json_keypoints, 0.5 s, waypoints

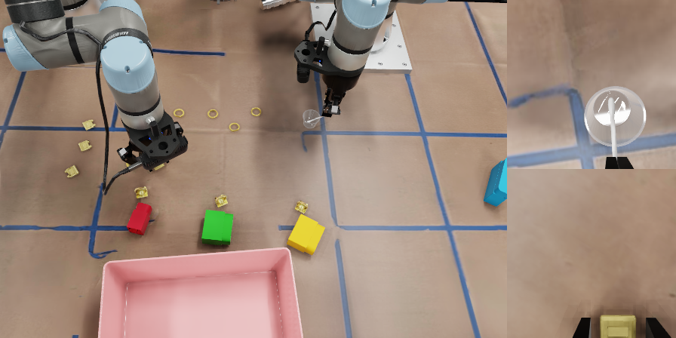R 405 -138 15, -1 0 -100, 53 -85 -1, 35. L 292 242 53, 0 0 -100, -99 16 0, 2. Camera 866 16 804, -49 6 -87, 2 100 6
{"right": {"points": [405.8, -138.2, 135.1, 390.3, -114.2, 15.2, 419.7, -161.3, 14.9]}, "left": {"points": [292.1, 242.4, 172.9, 281.5, 243.7, 52.9, 303.0, 240.3, 52.9]}}

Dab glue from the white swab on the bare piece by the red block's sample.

{"right": {"points": [405.5, -138.3, 159.9, 390.3, -114.1, 40.0, 419.7, -161.5, 39.7]}, "left": {"points": [293.4, 242.6, 207.8, 283.8, 243.7, 87.8, 303.7, 240.6, 87.9]}}
